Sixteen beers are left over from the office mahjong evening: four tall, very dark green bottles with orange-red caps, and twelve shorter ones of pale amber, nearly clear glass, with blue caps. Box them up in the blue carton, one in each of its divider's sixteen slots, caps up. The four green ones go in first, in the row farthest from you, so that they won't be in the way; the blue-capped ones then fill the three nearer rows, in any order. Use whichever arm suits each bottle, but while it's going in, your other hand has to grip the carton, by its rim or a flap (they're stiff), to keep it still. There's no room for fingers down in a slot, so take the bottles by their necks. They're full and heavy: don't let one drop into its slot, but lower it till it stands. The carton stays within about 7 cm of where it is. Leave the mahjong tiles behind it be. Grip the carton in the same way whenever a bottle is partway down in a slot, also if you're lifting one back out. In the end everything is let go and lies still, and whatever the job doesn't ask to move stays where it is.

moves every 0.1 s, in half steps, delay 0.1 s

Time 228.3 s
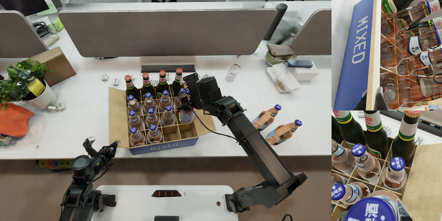C561 R521655353469572562589499546041 L444688314542535584556418506004

R493446512518500509490
R495446511518500509490
R495446511518500509490
R495450511518500509490
R495462511514500507490
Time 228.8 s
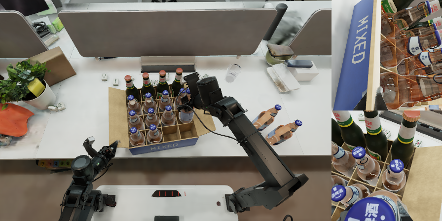C561 R521652354468570564589499545041 L444688314542535584556418506004

R497478507508500504490
R499494503
hold
hold
R499508496
R502516492497500499490
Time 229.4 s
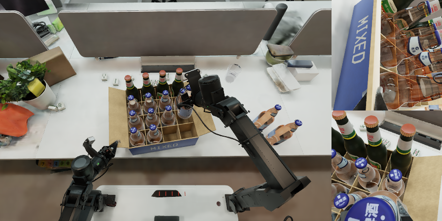C561 R520649355467565568589499545041 L444688314542535584556418506004

R502524492
R499528496
R497532499
R497534502
R497550502
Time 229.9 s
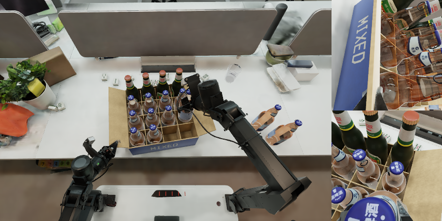C561 R521655353467567567589499545041 L444688314542535584556418506004

R497564502
R498572504
R498566504
R498540504
R498530504
